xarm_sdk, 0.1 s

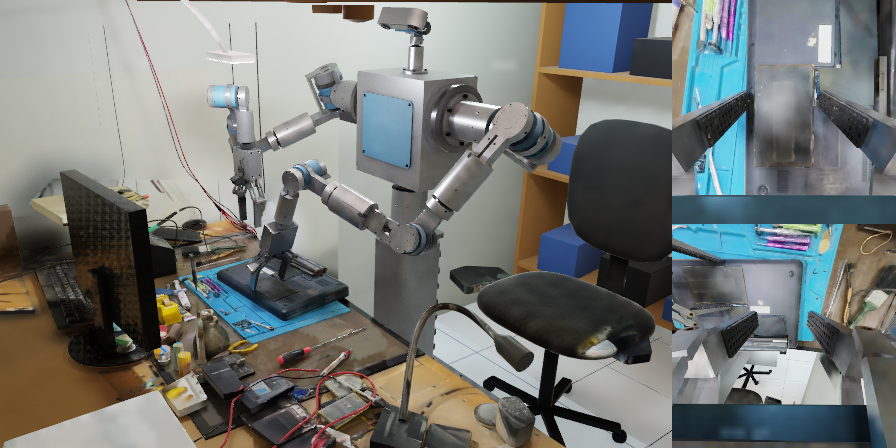R 357 -277 174, 0 0 -100, 12 -99 0, 65. L 388 -132 43, 2 -41 -91, -99 -12 3, 86. Camera 1094 1239 773, -53 -78 -34, -83 56 0
right.set_servo_cartesian([357.2, -276.6, 173.9, 179.9, 0.3, 6.9])
right.set_gripper_position(593)
left.set_servo_cartesian([388.1, -132.2, 43.4, 177.9, -24.2, -82.1])
left.set_gripper_position(786)

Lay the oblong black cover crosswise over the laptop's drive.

right.set_servo_cartesian([358.3, -274.8, 173.1, 179.9, 0.1, 7.0])
right.set_gripper_position(603)
left.set_servo_cartesian([388.2, -132.0, 55.3, 177.8, -24.2, -82.1])
left.set_gripper_position(848)
